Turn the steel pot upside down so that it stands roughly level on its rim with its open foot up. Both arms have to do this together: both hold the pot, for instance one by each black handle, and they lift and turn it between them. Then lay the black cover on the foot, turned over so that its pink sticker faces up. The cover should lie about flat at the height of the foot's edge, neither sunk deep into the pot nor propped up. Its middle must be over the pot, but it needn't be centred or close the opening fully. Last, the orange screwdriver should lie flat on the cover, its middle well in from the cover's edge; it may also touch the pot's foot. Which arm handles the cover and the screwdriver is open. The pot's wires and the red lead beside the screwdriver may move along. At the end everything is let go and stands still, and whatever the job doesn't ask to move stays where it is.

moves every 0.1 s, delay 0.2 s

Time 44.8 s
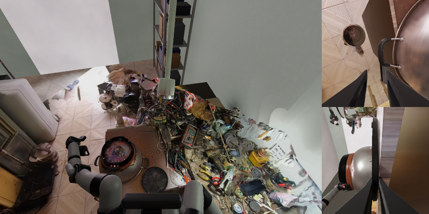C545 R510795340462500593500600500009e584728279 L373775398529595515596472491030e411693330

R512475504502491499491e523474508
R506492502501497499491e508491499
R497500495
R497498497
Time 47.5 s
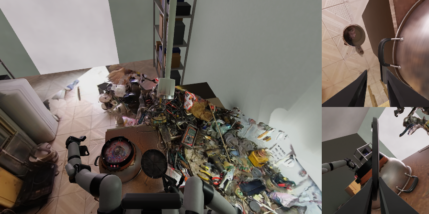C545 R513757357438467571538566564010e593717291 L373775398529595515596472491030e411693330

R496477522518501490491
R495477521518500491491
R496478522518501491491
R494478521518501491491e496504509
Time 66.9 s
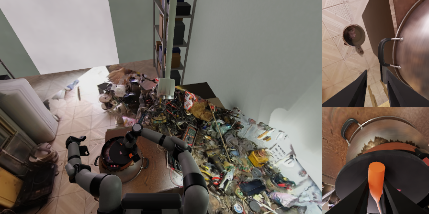C545 R457743383494599508421500438021e535678352 L373775398529595515596472491030e411693330

hold
hold
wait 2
R500500500500500499516
R500500500500500499516
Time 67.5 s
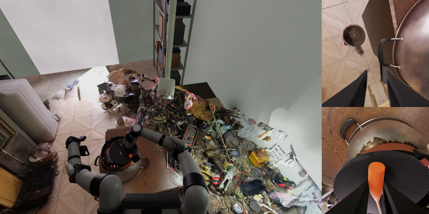C545 R457743383493599508422500438021e535678352 L373775398529595515596472491030e411693330

R500500501500500499511
hold
hold
hold
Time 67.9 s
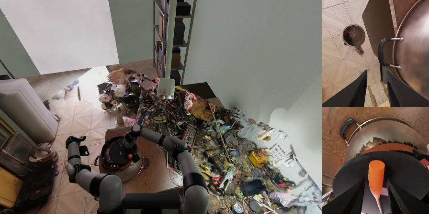C545 R457743382494600507422500438035e534678352 L373775398529595515596472491030e411693330

hold
R501491500
R502482500
R507473500
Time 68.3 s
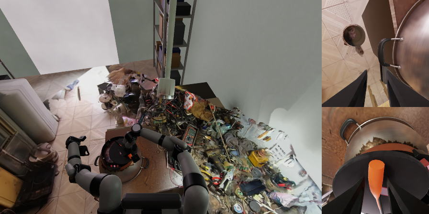C545 R456742382494600507422499437035e534677352 L373775398529595515596472491030e411693330

R511469498
R524468494
R533468490
R532479493
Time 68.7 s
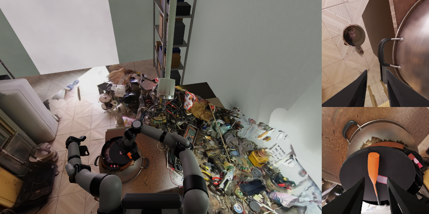C545 R459729378493600506423498436035e539669351 L373775398529595515596472491030e411693330

R525491499
R518498497
R513498496
R510497497
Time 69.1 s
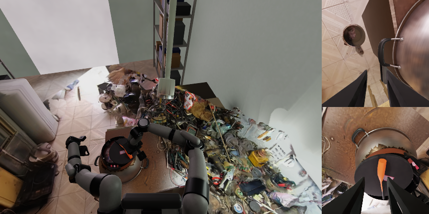C545 R468723376494600507423500436035e548663349 L373775398529595515596472491030e411693330

R509498497e508491496
R509499498e508491496
R508497498
R507497498
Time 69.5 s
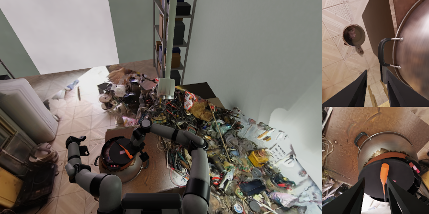C545 R471723374495600508423501436035e551661348 L373775398529595515596472491030e411693330

R505498497
R503499498
hold
hold
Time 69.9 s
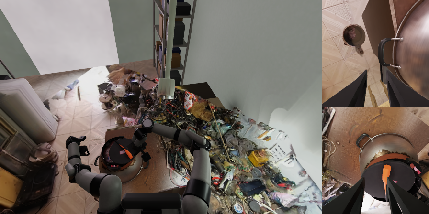C545 R474722374495600508423501436035e553659347 L373775398529595515596472491030e411693330

hold
hold
hold
hold
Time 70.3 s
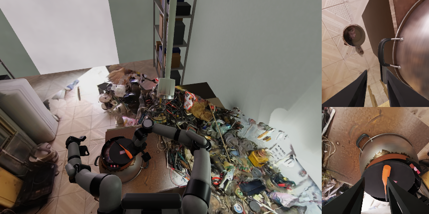C545 R474722373494600508423501437035e554659347 L373775398529595515596472491030e411693330

hold
hold
hold
hold
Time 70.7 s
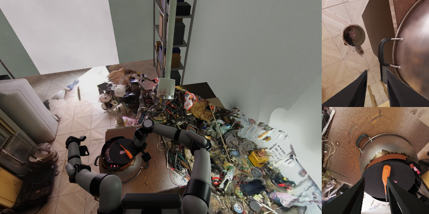C545 R474722373494600508422500437035e554659347 L373775398529595515596472491030e411693330

hold
hold
hold
hold
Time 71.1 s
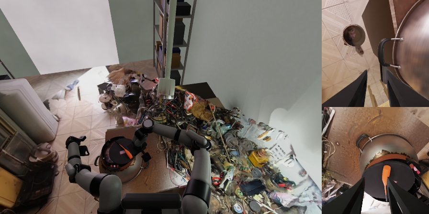C545 R474722373494600508422500437035e554659347 L373775398529595515596472491030e411693330

done
